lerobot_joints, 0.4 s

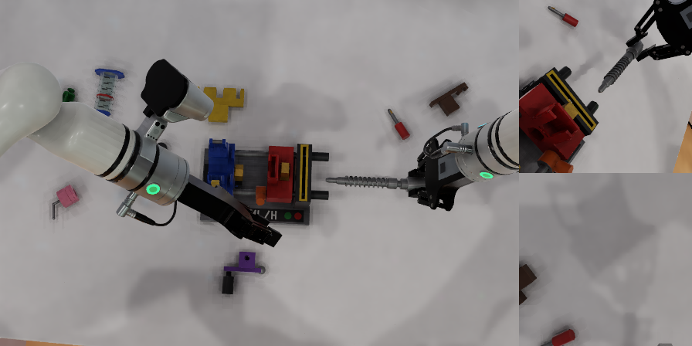R joints 51 79 -137 -66 -91 -64 -62, 368 -189 80, 1 25 -97, -100 1 -1, 19. L joints -47 -94 125 56 68 70 210, 290 10 133, -23 -71 -67, -58 -45 68, 26. Camera 158 9 917, 25 1 -97, 4 -100 0
{"right_j1.pos": 51.0, "right_j2.pos": 79.3, "right_j3.pos": -136.9, "right_j4.pos": -66.0, "right_j5.pos": -90.7, "right_j6.pos": -64.2, "right_j7.pos": -61.5, "right_grip.pos": 29, "left_j1.pos": -47.5, "left_j2.pos": -94.1, "left_j3.pos": 125.1, "left_j4.pos": 56.2, "left_j5.pos": 67.7, "left_j6.pos": 70.5, "left_j7.pos": 209.6, "left_grip.pos": 41}

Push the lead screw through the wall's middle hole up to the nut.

{"right_j1.pos": 53.6, "right_j2.pos": 86.8, "right_j3.pos": -136.8, "right_j4.pos": -52.4, "right_j5.pos": -89.3, "right_j6.pos": -63.3, "right_j7.pos": -69.3, "right_grip.pos": 9, "left_j1.pos": -47.5, "left_j2.pos": -94.1, "left_j3.pos": 125.1, "left_j4.pos": 56.2, "left_j5.pos": 67.7, "left_j6.pos": 70.5, "left_j7.pos": 209.6, "left_grip.pos": 41}
